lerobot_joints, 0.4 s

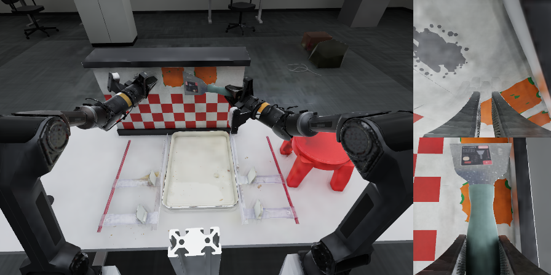R joints 10 100 -53 -39 -49 -64, 450 -108 282, 83 55 1, -2 1 100, 27. L joints -3 109 -69 41 -47 -96, 538 155 285, 85 -52 1, -28 -45 85, 9. Camera -121 -4 637, 72 -4 -70, -5 -100 -1
{"right_j1.pos": 10.3, "right_j2.pos": 100.5, "right_j3.pos": -52.7, "right_j4.pos": -38.5, "right_j5.pos": -48.9, "right_j6.pos": -63.5, "right_grip.pos": 27, "left_j1.pos": -2.7, "left_j2.pos": 108.8, "left_j3.pos": -68.9, "left_j4.pos": 41.0, "left_j5.pos": -47.0, "left_j6.pos": -95.5, "left_grip.pos": 9}

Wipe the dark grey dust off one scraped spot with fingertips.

{"right_j1.pos": 10.3, "right_j2.pos": 100.5, "right_j3.pos": -52.7, "right_j4.pos": -38.5, "right_j5.pos": -48.9, "right_j6.pos": -63.5, "right_grip.pos": 0, "left_j1.pos": 1.7, "left_j2.pos": 113.2, "left_j3.pos": -76.8, "left_j4.pos": 51.6, "left_j5.pos": -48.9, "left_j6.pos": -99.0, "left_grip.pos": 9}
